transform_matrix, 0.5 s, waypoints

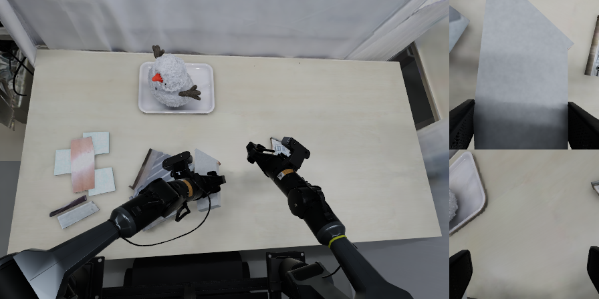R 333 -208 157, 64 20 -74, -31 -82 -49, 91. L 249 -42 139, 24 -44 -87, 18 -86 48, 71. Camera 154 -1 871, 25 -13 -96, -1 -99 13
right matrix: 0.704 -0.310 0.639 0.333 -0.541 -0.816 0.201 -0.208 0.459 -0.487 -0.743 0.157; gripper: 0.091
left matrix: 0.954 0.184 0.238 0.249 0.274 -0.856 -0.438 -0.042 0.123 0.483 -0.867 0.139; gripper: 0.071

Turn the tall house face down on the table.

right matrix: 0.678 0.052 0.734 0.339 0.039 -0.999 0.036 -0.312 0.734 0.004 -0.679 0.103; gripper: 0.092
left matrix: 0.842 -0.281 0.461 0.218 -0.229 -0.959 -0.166 -0.062 0.489 0.034 -0.872 0.061; gripper: 0.031
